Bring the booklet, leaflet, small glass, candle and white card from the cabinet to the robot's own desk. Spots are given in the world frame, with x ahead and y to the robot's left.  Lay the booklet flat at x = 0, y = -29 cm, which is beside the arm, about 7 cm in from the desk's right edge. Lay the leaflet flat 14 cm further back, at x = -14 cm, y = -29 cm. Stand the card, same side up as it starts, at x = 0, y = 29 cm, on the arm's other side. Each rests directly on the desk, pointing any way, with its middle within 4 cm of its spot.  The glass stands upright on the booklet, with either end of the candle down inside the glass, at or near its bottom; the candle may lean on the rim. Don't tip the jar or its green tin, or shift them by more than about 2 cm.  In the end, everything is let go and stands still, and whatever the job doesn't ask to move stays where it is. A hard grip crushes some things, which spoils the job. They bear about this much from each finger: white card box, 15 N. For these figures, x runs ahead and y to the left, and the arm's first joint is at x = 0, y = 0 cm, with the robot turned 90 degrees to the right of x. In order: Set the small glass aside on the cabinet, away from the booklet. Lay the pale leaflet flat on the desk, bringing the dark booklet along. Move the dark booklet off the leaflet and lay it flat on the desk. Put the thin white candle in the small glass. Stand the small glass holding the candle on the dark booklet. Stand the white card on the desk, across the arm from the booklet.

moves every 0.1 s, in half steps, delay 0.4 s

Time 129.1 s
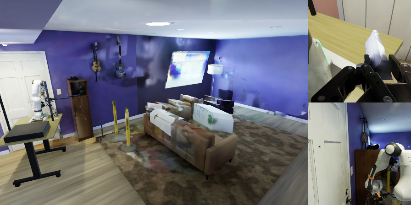C519 R000792998452536420415503553036e000656999

R452524485507488503500
R455520488507490503500
R458518493507492503500
R462516498507492503500
R464514501507494503500
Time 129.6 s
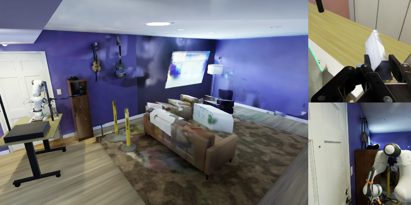C519 R000796988463537415409502541036e000657999

R465514503505496504500
R465514503505496504500
R465514503505496504500
R466512504507496503500
R470510509508498504500
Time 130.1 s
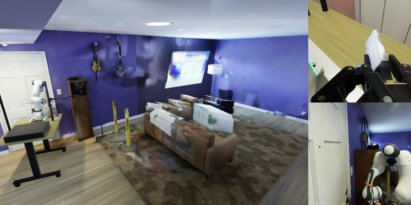C519 R000798984468537413406502535036e000659999

R473508514508500504500
R474508516508500504500
R475508517507500503500
R477508516507500503500
R479504515505500504500
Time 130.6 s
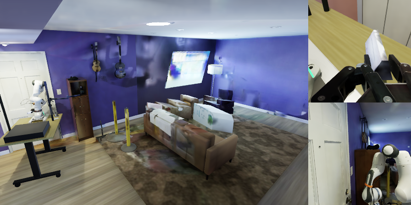C519 R000799981470537412406502533036e000660999

R484502512
R490500510
R495500506
hold
hold
